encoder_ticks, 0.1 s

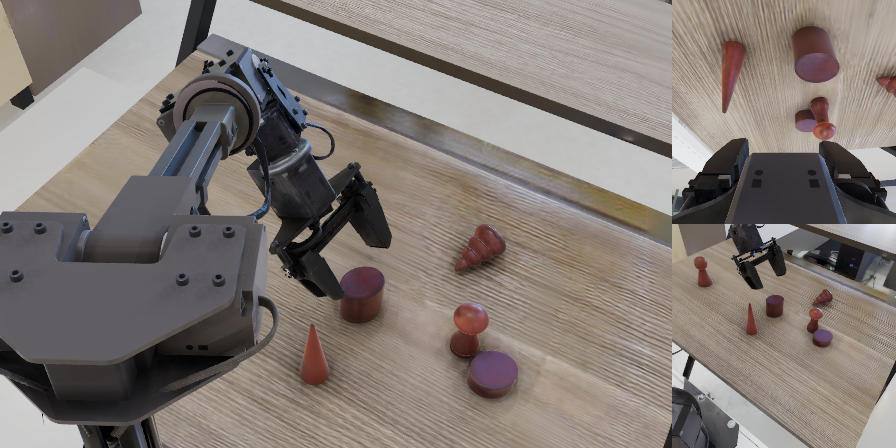R joints 28 10 14 -28 86 -47, 280 52 117, -4 -57 -82, 99 -14 5, 50. Camera -27 -108 585, 55 31 -78, 49 -87 0
2363,2160,2204,1727,3029,1511,50

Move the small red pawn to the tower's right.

2247,2127,2214,1800,2953,1425,50
